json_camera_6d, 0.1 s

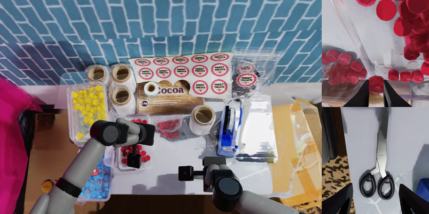R 164 229 872, 4 35 93, 2 -93 35, 53. L -51 91 943, 23 7 97, -96 -13 24, 16. Camera 978, -4 -35 -93
{"right": {"position": [0.164, 0.229, 0.872], "rotation": [-0.999, -0.004, 0.040, 0.018, -0.935, 0.354], "gripper": 0.053}, "left": {"position": [-0.051, 0.091, 0.943], "rotation": [-0.144, 0.989, -0.037, -0.962, -0.131, 0.241], "gripper": 0.016}}

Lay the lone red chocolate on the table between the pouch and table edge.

{"right": {"position": [0.164, 0.229, 0.872], "rotation": [-0.999, -0.004, 0.040, 0.018, -0.935, 0.355], "gripper": 0.054}, "left": {"position": [-0.035, 0.114, 0.933], "rotation": [-0.112, 0.993, -0.032, -0.970, -0.103, 0.219], "gripper": 0.011}}
